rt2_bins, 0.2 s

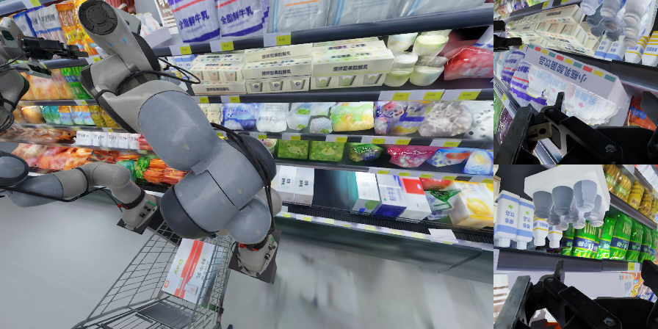R 301 114 221, 56 65 -51, -76 66 0, 88. L 321 380 269, 59 -73 -35, 58 68 -45, 88. Camera -230 -561 442, 55 34 -76, 33 -93 -18

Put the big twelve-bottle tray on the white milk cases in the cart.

0 133 123 122 123 128 142 1 125 126 134 121 134 135 0
